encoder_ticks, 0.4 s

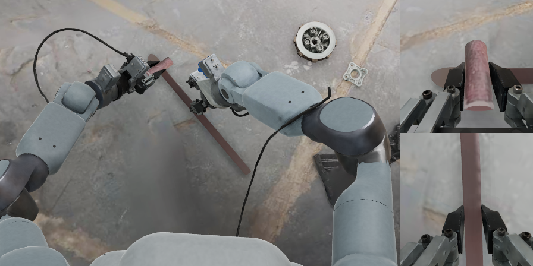R joints -5 83 -87 45 95 -30 -9, 468 45 15, 1 36 -93, 66 -70 -27, 20. L joints 33 -63 28 -39 -33 -10 28, 573 147 35, 54 -59 -60, -74 -67 0, 26. Camera 104 8 1442, 20 1 -98, 6 -100 0
1995,2988,1058,2563,3131,1701,1947,20,2423,1335,2371,1602,1671,1937,2364,26

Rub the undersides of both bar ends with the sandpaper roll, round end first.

1995,2989,1057,2562,3131,1699,1950,0,2445,1349,2373,1553,1674,1964,2334,0
